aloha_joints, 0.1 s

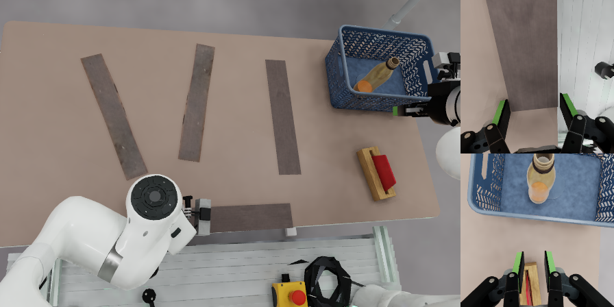R joints 2 -25 -2 -148 1 147 -3, 497 -408 173, 39 1 -92, 9 -100 2, 33. L joints -22 -28 -20 -169 -13 142 63, 252 212 6, 0 0 -100, -100 -2 0, 73. Camera 146 208 857, 31 -21 -93, -5 -98 20
[-0.391, -0.491, -0.341, -2.944, -0.218, 2.482, 1.094, 0.83, 0.036, -0.429, -0.038, -2.582, 0.012, 2.558, -0.049, 0.37]

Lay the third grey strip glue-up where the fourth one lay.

[-0.390, -0.491, -0.341, -2.944, -0.218, 2.482, 1.094, 0.77, 0.043, -0.526, -0.040, -2.564, 0.000, 2.241, -0.087, 0.34]
